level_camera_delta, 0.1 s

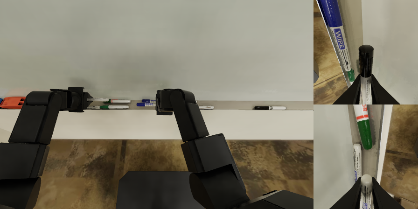R 23 568 324, -12 90 41, -1 41 -91, 17. L -310 551 342, 20 83 53, 2 -54 84, 16. Base. Camera 622, 0 87 50, 100 0 0

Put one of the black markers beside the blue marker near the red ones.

R499502500499499500486 L470500499500499502494 B500500500
